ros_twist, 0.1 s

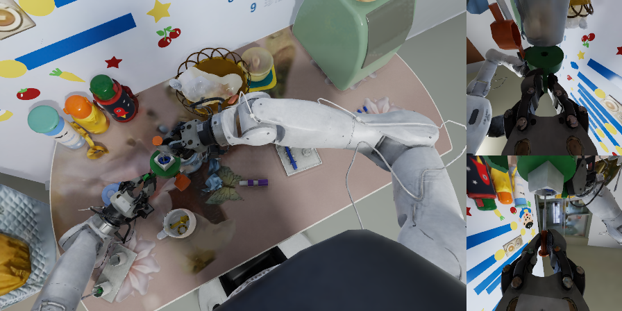R 473 20 254, 37 86 -35, -90 43 9, 11. L 452 98 152, 25 -97 7, 97 25 1, 8. Camera 213 -20 914, 22 -14 -97, -54 -84 0

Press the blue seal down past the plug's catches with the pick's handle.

right_twist: {linear: {x: -0.001, y: 0.005, z: -0.001}, angular: {x: 0.00, y: 0.00, z: 0.00}}
right_gripper: {position: 0.000}
left_twist: {linear: {x: 0.000, y: 0.000, z: 0.000}, angular: {x: 0.00, y: 0.00, z: 0.00}}
left_gripper: {position: 0.000}
